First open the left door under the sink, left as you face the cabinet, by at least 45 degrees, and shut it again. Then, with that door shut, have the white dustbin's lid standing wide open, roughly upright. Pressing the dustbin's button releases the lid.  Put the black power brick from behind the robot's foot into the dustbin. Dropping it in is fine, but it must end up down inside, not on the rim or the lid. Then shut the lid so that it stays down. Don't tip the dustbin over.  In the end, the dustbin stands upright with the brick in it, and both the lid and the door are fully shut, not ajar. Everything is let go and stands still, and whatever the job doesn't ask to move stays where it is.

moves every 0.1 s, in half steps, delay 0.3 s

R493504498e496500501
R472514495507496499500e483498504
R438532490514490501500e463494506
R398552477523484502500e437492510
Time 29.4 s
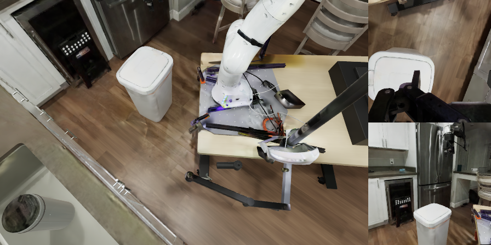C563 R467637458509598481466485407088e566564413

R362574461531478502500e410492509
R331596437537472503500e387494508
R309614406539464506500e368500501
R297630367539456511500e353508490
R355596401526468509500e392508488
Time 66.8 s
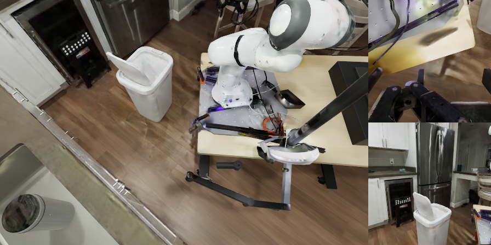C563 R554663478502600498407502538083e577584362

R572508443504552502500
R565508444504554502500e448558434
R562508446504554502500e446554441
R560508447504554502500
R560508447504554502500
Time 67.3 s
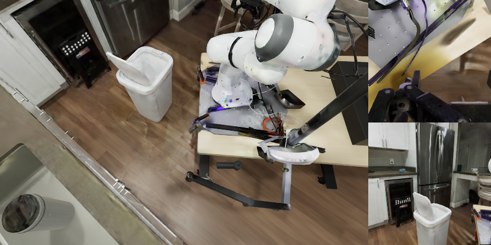C563 R571663470501600498422502563088e569590352

R562510446504554502500
R561514445504554502500
R561516442504554502500
R561520442504554502500
R559524440504554505500
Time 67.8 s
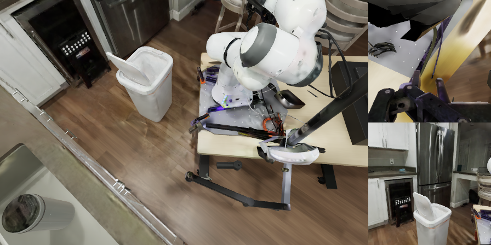C563 R584663463500600498449502586088e559594346

R559528440504554505500e436526484
R558532439505554506500e440524489
R558536439505554506500
R538528459507538505500
R538532462508536503500
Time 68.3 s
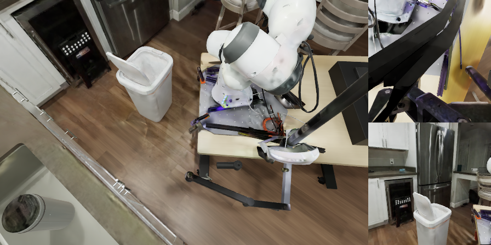C563 R598666452499600499483501598088e547596345

R542538460508538503500
R538538467508532503500
R540546460508532506500
R543552458508534506500
R543552458507534508500e478488514
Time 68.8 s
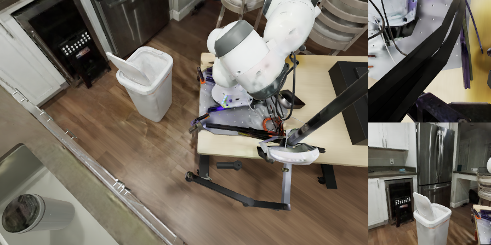C563 R608670442496600501510500599088e540597345

R544556453507534508500e485484516
R546556452507534508500
R549556452508534506500
R552556450508536506500
R553556446508536506500
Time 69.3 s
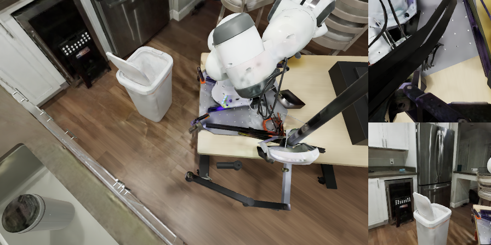C563 R616678433492600504532498595088e537595347

R553556446507536508500
R553556446507534508500
R555556447507534508500
R555556447507534508500
R556556449507534508500
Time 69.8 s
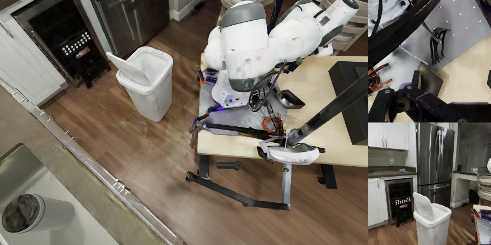C563 R626688422488599511553497585088e538591350

R557554453504534507500
R554550458504532507500
R541536475504524505500e551490506
R535532483504520505500e544496502
R531526489505518503500
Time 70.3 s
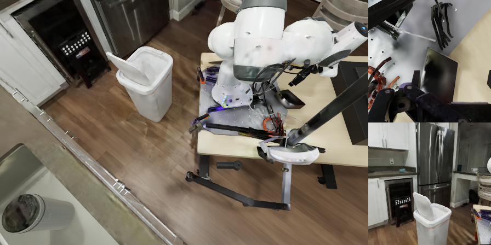C563 R636699409486598517571498570088e544586353

R527526492507516502500
R523522493507514502500
R519518497507512502500
R517516501507510502500
R515514505508510501500
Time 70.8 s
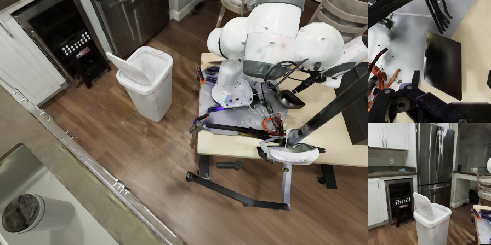C563 R642704403485597519579501561088e552585354

R515514508508510501500
R514512509508508501500
R511512509508508501500
R507508515507506499500
R503504519507504499500
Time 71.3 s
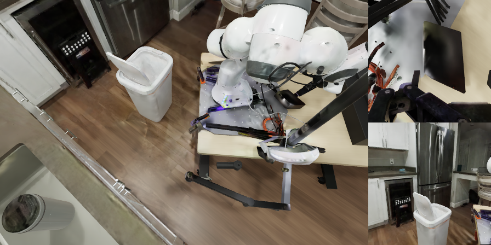C563 R645707399485597520583502556088e555586353

R501502520507502499500
R500502521506502500500
R500502521507502499500
R500502521507502499500
R497504518506502500500
R496504514
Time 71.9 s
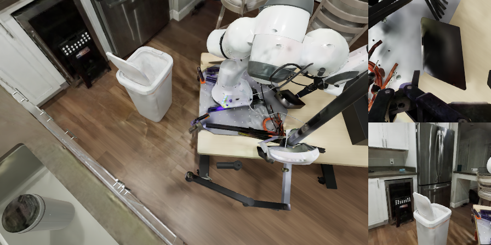C563 R646708398485597521584502554088e556586353

R495504510
R495502504
hold
hold
hold
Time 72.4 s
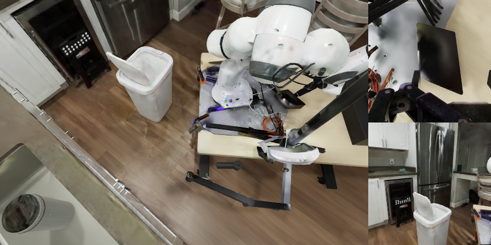C563 R646708401485596523585500553088e557586353

hold
R487520498496490495500
R475542495491482492500
R470560497489482491500
R472570498489484494500
R483560502492488497500
R491548502495492497500
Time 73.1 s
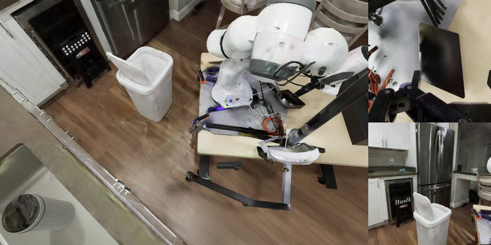C563 R644711401486597522583500556088e558585354

R500536503495494497500
R501530502495496497500
R501528502
R501526502
R503526503
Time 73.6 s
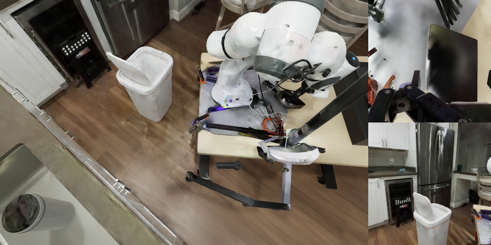C563 R640721402487597519580499560088e562585354

R501526504
R501528504
R502528506
R504524505
R504522505
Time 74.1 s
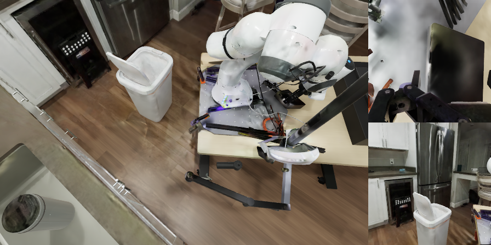C563 R640726402487597518579499561088e565586354

R505522506
R505522506
R507524508
R508518506
R508512506
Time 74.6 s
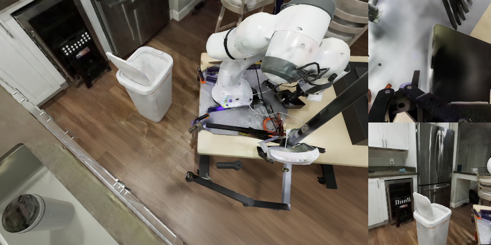C563 R639730402487598517579500561088e568587354

R510508505
R510506505
R510506505
R510506505
R508506506
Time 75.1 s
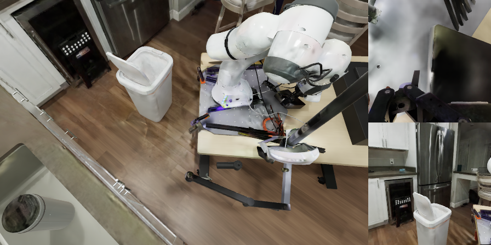C563 R639731402487598517579500561088e570588354

R507504508
R502504506
hold
hold
hold
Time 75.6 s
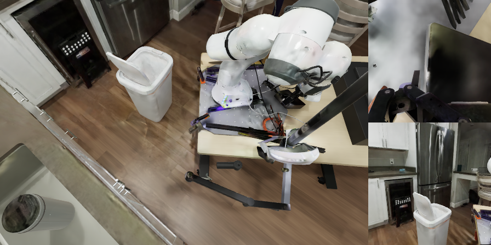C563 R640732403488598516579500561088e570589353

R497498497
R497498497
R497498497
hold
hold
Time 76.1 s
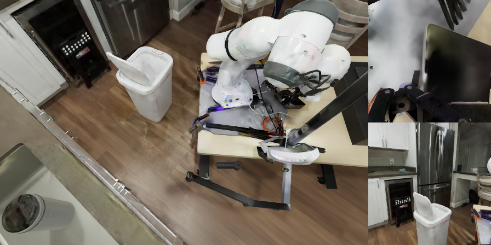C563 R640732403488598517580499561088e571590352

hold
hold
R500498500500500500460
R500498500500500500460
R500498500500500500460
R499496498500500500460
